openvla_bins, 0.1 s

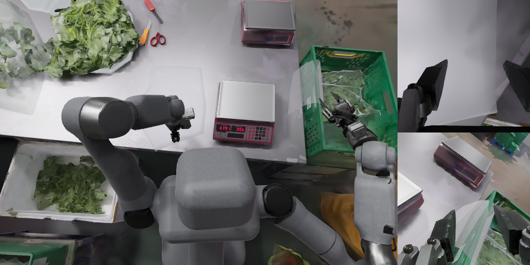R 513 -143 869, -12 -73 67, 76 -50 -42, 44. L -123 15 1083, -7 34 94, 25 92 -32, 61. Camera 1075, 1 -33 -94

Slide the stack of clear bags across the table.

128 128 128 128 128 128 130 128 130 130 128 127 127 173
